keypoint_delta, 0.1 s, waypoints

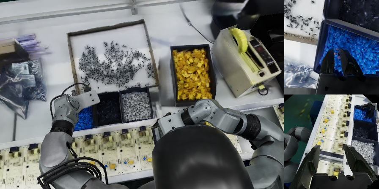R 50 618 114, -69 67 -28, -37 0 93, 49. L -239 752 251, -2 96 28, 40 27 -88, 13. Camera 798, 0 93 37, 100 0 0

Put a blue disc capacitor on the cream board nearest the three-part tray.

R500500499502502498499501506 L502506499499502494495499502
